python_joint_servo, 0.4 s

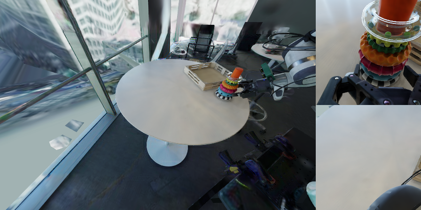R joints -17 23 -16 -136 97 125 31, 519 -156 51, 66 48 -57, 58 -82 -2, 88. Camera 279 510 466, 60 -34 -72, -47 -88 2
arm.servo_j([-0.294, 0.399, -0.276, -2.367, 1.696, 2.180, 0.545])
arm.gripper.move(0.088)

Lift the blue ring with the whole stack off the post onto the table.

arm.servo_j([-0.283, 0.415, -0.287, -2.350, 1.697, 2.181, 0.538])
